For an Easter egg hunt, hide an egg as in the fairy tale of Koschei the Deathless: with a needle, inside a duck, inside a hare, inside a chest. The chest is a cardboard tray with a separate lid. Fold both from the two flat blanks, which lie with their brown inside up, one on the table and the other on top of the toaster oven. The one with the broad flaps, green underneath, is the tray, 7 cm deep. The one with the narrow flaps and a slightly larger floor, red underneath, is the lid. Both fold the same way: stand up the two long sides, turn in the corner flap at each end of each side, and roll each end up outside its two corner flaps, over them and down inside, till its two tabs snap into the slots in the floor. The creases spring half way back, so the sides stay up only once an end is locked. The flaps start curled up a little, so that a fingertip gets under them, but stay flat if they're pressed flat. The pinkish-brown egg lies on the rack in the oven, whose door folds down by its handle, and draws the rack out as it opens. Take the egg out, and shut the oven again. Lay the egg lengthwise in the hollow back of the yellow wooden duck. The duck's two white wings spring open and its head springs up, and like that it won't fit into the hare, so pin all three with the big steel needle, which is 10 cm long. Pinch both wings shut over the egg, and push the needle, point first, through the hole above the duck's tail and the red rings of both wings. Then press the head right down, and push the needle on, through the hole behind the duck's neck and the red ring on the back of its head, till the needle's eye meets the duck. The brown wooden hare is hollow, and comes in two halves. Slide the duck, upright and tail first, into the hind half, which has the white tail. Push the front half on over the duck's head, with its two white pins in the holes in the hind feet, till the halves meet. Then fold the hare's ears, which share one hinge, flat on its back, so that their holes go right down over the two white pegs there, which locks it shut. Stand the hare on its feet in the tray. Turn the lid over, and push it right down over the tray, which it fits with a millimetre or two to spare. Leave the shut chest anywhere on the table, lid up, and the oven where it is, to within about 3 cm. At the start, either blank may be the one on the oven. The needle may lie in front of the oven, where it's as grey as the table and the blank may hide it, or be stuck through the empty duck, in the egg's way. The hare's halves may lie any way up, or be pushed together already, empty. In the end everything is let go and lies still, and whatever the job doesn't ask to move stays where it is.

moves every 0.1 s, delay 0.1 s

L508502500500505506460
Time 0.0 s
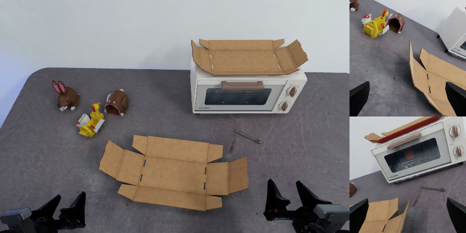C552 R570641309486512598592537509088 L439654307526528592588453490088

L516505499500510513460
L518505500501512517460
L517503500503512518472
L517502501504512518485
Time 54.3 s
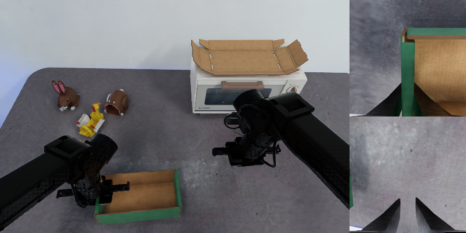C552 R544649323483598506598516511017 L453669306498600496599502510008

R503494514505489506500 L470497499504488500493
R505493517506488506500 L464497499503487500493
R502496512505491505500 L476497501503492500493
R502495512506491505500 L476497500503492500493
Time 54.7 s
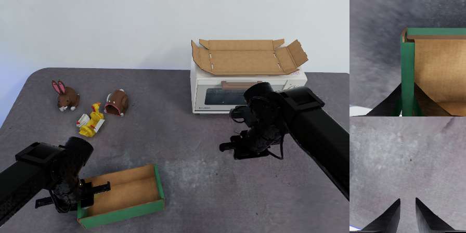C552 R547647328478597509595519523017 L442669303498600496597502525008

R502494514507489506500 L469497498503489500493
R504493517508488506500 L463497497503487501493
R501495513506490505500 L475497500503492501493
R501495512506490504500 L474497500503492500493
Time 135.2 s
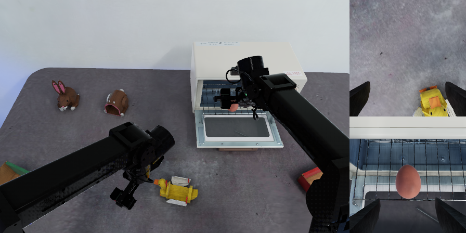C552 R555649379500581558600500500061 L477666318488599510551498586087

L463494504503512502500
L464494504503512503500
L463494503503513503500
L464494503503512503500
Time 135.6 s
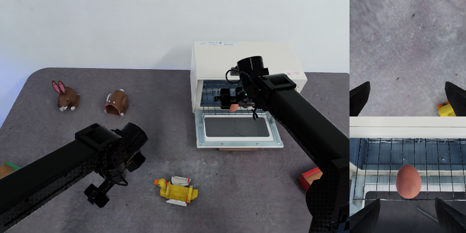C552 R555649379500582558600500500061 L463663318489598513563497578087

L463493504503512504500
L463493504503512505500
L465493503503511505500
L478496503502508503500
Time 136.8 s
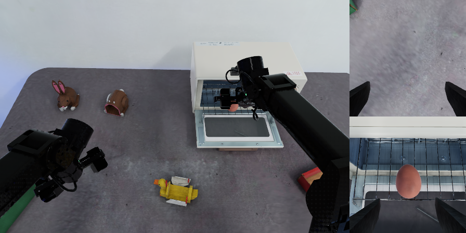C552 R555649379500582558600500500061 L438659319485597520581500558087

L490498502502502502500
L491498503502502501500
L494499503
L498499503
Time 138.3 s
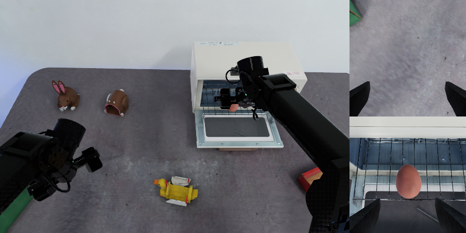C552 R555649380500581558600500500061 L435658319484596523583500556087

R502524514499497500500
R502518513
R501513512
R501505508
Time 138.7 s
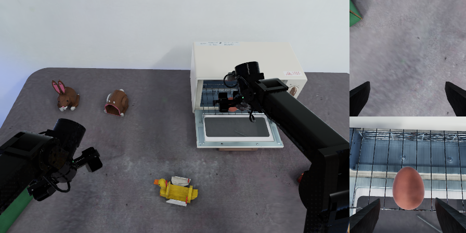C552 R555658384498582557600500503061 L435658319484596523583500556087

R501505507
R501505507
R502506507
R502506506
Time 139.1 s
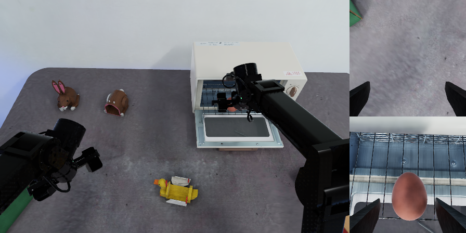C552 R555661386498582557600500503061 L435658319484596523583500556087

R502505506
R501505506
R501505506
R501502504501500501495
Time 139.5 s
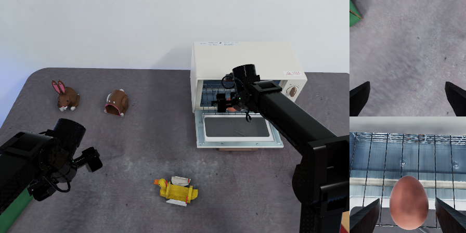C552 R555663388498582557600500503061 L435658319484596523583500556087

R502500502501500501495
R502499501501500500490
R502498501500500500490
R501498501500500500490
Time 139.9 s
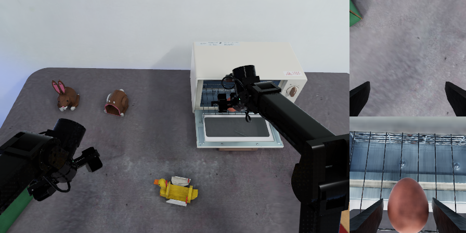C552 R555664389498582557600500503052 L435658319484596523583500556087

R501499500500500500490
R501501499500500500490
R501500499500500500490
R501500500500500500490
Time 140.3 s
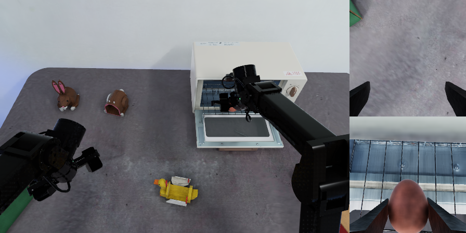C552 R555663389498582558600500503042 L435658319484596523583500556087

R501500500500500500495
R500500499500500500495
R500500499500500500495
R501500500500500500505
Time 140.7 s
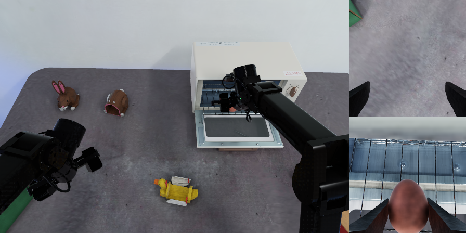C552 R555663389497582558600501503042 L435658319484596523583500556087

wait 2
R500480494499502501500
R499460488498503502500
R494460482496508507500
R489474478494512511500
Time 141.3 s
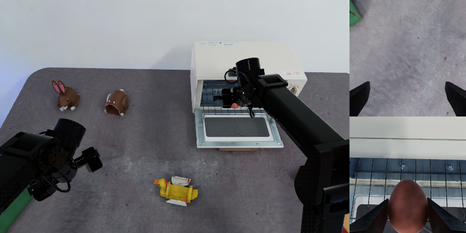C552 R555654386497582557600503501042 L435658319484596523583500556087

R483495474490515512500
R481501473490516513500
R479502473491517513500
R480503474491518512500
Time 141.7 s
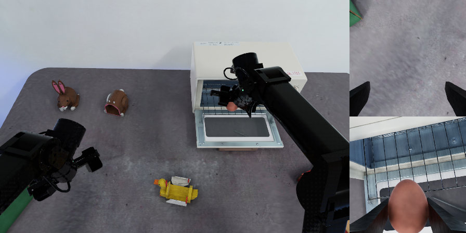C552 R550651377495587549597516482042 L435658319484596523583500556087

R480505474491518511500
R480505473490519510500
R480504474491519509500
R480505473491520508500
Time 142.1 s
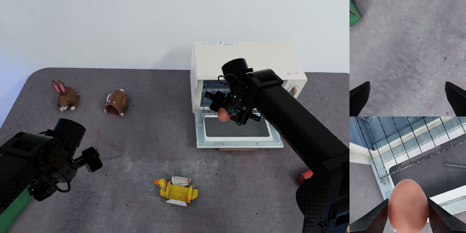C552 R543652368493592539588524459042 L435658319484596523583500556087

R481505473491520507500
R482505473491520506500
R482505473491521505500
R482505473491521505500
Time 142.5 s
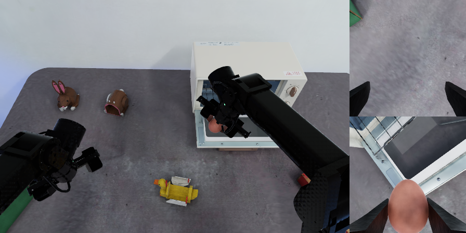C552 R535654358493595530574526437042 L435658319484596523583500556087

R483506473491521503500
R484505473491522502500
R483505472491522501500
R484506472491522500500
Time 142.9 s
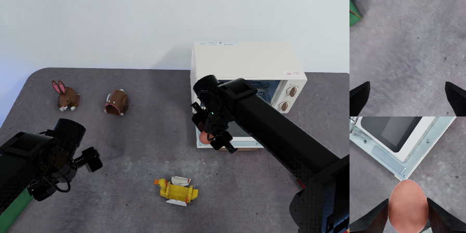C552 R528656348494598521554521419042 L435658319484596523583500556087

R484507472492522499500
R484506472492522499500
R484506472493523498500
R485506472493523497500
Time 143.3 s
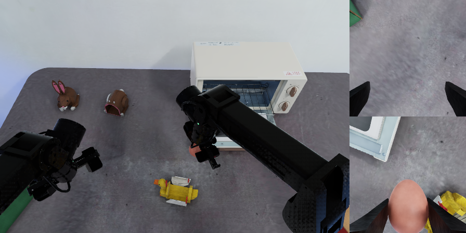C552 R520658339497599513531513406042 L435658319484596523583500556087

R485506472493523495500
R485506472493523495500
R487506472494521494500
R490505476496519494500
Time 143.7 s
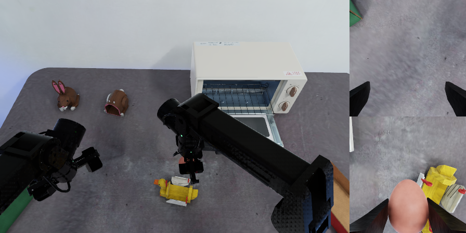C552 R513661329502600505505505400042 L435658319484596523583500556087

R493504480497516495500
R496505485497512495500
R497506488498509496500
R499506489498507496500
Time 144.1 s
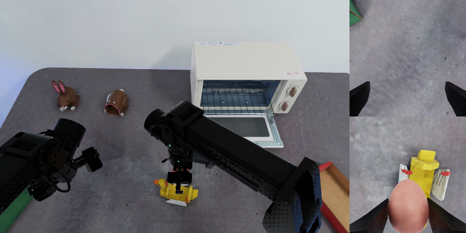C552 R509663323506600501488502401042 L435658319484596523583500556087

R499505490498506496500
R499505491498505496500
R500505491498505496500
R500504491499505496500
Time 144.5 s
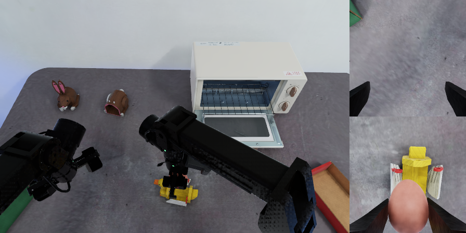C552 R507665321508600499482501402042 L435658319484596523583500556087

R501504492499504497500
R502502494499502497500
R503501496
R503500496
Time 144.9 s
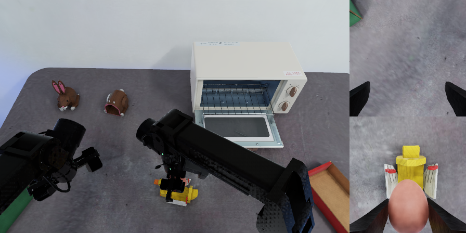C552 R506666319509600499478501402042 L435658319484596523583500556087

R503500497
R502500497
R503500497
R503500497
R502500498
hold
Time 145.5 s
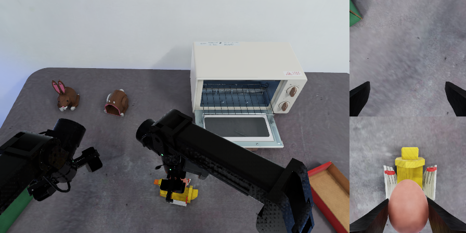C552 R507666319511599498478501403042 L435658319484596523583500556087

hold
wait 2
R501509499499500497500
R502517498498499494500
R502523497498499492500
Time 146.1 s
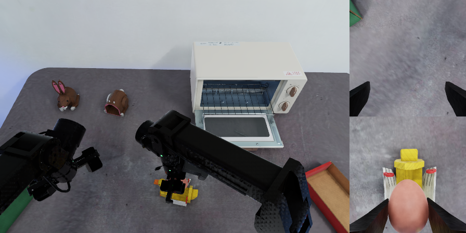C552 R507668319514599497478500402042 L435658319484596523583500556087

R502521498498499493500
R501514499499500495500
R501511501499500496500
R500510501500500496500
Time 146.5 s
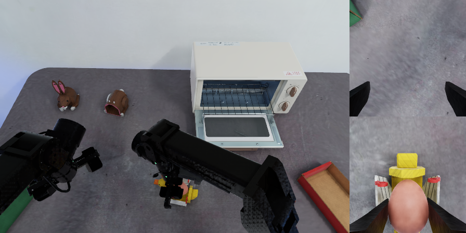C552 R508675318522597495479500402042 L435658319484596523583500556087

R501511500499500495500
R501509499499500496500
R501506499
R501505499500500498500
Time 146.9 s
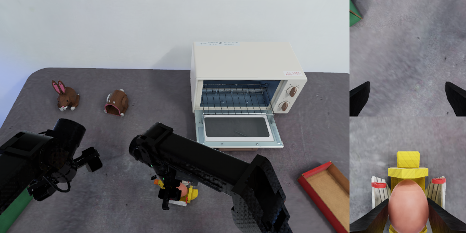C552 R508679318527596494479500402042 L435658319484596523583500556087

R500506499
R500508500499500498500
R500508501
R501505500500500499514
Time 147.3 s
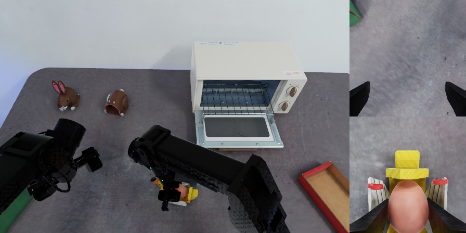C552 R508681318529596494479500402042 L435658319484596523583500556087

R500501500500500499508
hold
hold
hold
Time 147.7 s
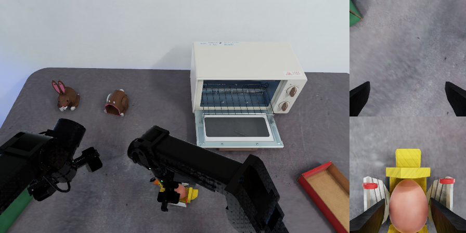C552 R507682318529595494479500402050 L435658319484596523583500556087

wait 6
R500488500501500505500
R499475501502500509500
R496466503503500513500
R496467502503500514500
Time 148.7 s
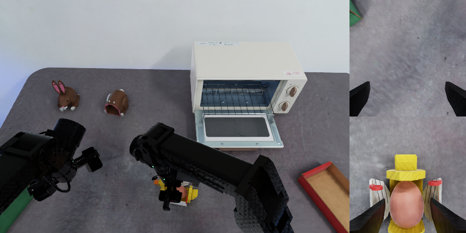C552 R508676318524597495478500402050 L435658319484596523583500556087

R498471502504493512495
R499472503506487510495
R508480507509483509490
R517488510510482508490
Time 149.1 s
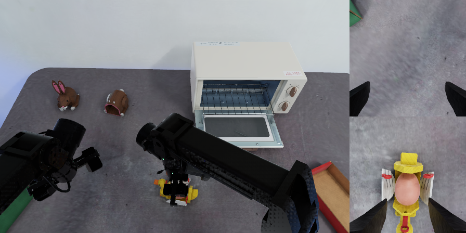C552 R509665317511599502488503401044 L435658319484596523583500556087

R522497515512481506490
R522502517513481505490
R522505517514481504490 L508501500499508500500
R521505518515481503490 L517502500497516499500
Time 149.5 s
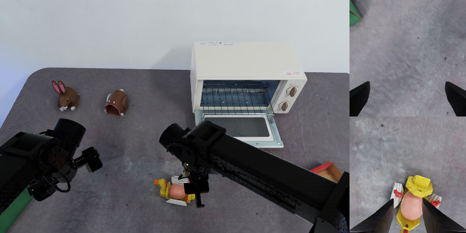C552 R519665320504599515509514401030 L436658319484596523583500555087

R521504518515482502490 L523503500497521499500
R522503519516482501490 L524502501497522498500
R522502519517483499490 L524501501498523498500
R522502519517483497492 L524501501498523498500
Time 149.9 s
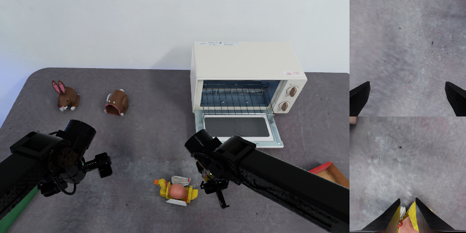C552 R529668323499596529529529409015 L443659319491597522594502533087

R522502519518483496494 L525501501498523498500
R523501519518484495500 L525502501498523498500
R522500520518485494500 L525502501498523498500
R522499520518485492500 L524501501499523497500
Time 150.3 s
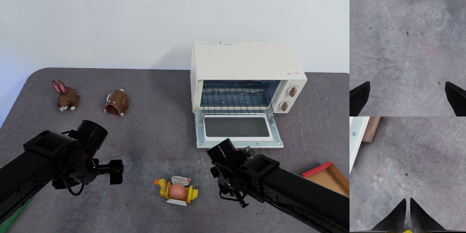C552 R539672326497589545548540422005 L452661319498598520600501505087

R523499519518486491500 L525501501499523497500
R523498519519487490500 L525501501500523497500
R523497520518488489500 L525502501500523497500
R523496520518489488500 L525501501500523497500
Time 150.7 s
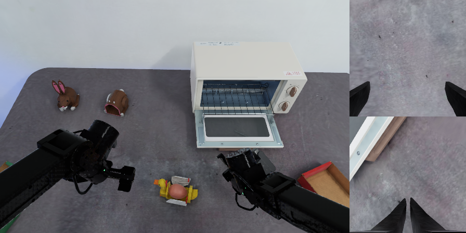C552 R549675330499581559565545439005 L460662319506598518597498477087

R524496520518490487500 L526501501500523497500
R524496519518490486500 L526501501500523497500
R523494519518491485500 L526501500500523496500
R523493519517492484500 L525501500501523496500
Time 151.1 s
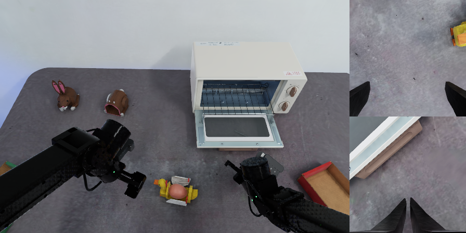C552 R559678333505570571579541454005 L469663319512598515587497451087

R514490516513495489500 L517500500501515497500
R512490514512496490500 L516500500501514497500
R514492513511496490500 L517500500500514497500
R515493512511497490500 L518501500500514496500
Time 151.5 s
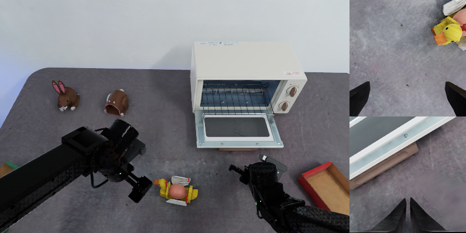C552 R566680336510561578587533463005 L475663319517598513576496435087

R508489512510497493500 L512500500500510497500
R507489511509498494500 L510499500500508497500
R508490510508498494500 L511499500500508497500
R508491508508499494500 L511500500500508497500
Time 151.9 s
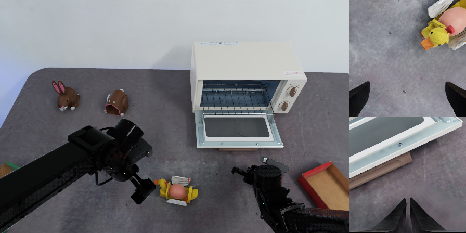C552 R570681338513556582591526468005 L478664319520597511567495426087

R507490509508499495500 L511500500500508497500
R507490509508499495500 L511499500500508497500
R508490509508499495500 L511499499500508497500
R506490508507499496500 L509499499500506498500
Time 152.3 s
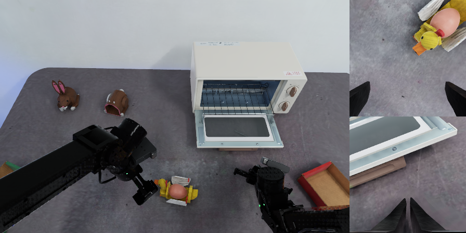C552 R572681339516552584593521470005 L481664319522597510560494421087

R503489507506499498500 L507499500500504498500
R501489506505499499500 L505499500
R500490505505499500500 L504499500
R499491505505499500500 L504499500
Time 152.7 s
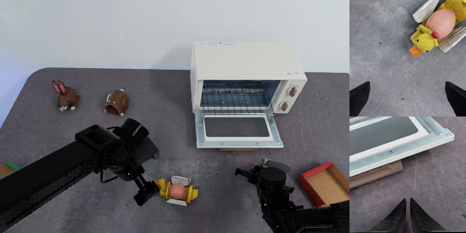C552 R574681340517550585594518470005 L482664319523597509558494418087

R499491505505500500500 L504499500
R499493504504500500500 L503499500
R500496502
R500497501
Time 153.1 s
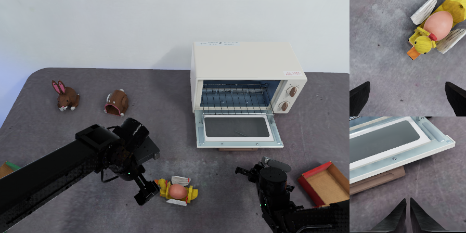C552 R574679341517547587594520471005 L482664319524597509557493418087

hold
hold
hold
R509503503502499493500 L509501500501508499500
R519505507505499486500 L517502499502516498500
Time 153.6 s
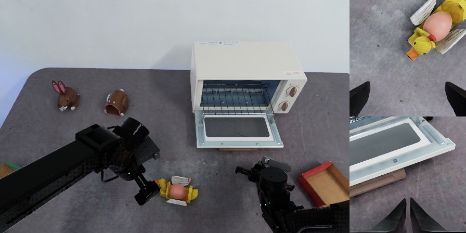C552 R574679341517546587594518472005 L483664319525597509556493417087

R523505514507500483500 L522503498502521496500
R521502520508500483500 L523502499502522496500
R513498522506499490500 L523502499503522496500
R506495521504499496500 L523502498503522496500
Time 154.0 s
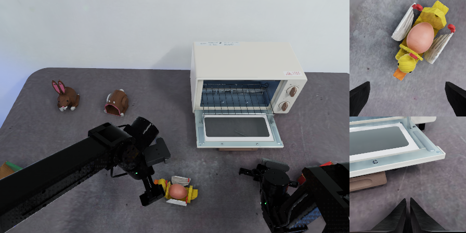C552 R581683346525537589596502472005 L491665319530595504533493406087

R501497520 L522502498503522496500
R500501518 L522503498503522496500
R500503518 L523503498503522495500
R500504517 L523503498503522495500
